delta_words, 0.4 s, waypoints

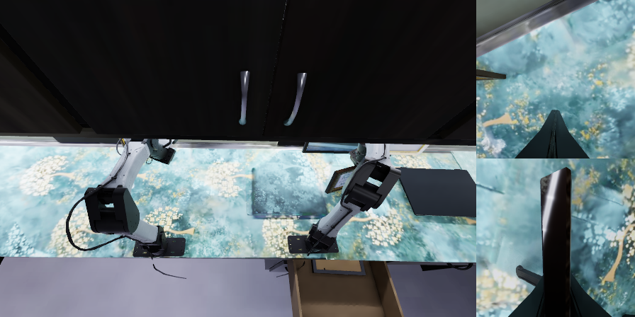R 547 794 453, 32 94 -7, 28 -17 -94, 16. L -292 777 495, 5 93 36, 92 10 -37, 0. Camera 1112, 1 85 53, 100 -2 0

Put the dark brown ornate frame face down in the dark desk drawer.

R left 71 up 53 away 2 tipaway 10 ccw 8 tipleft 8 close 16 L right 0 tipaway 0
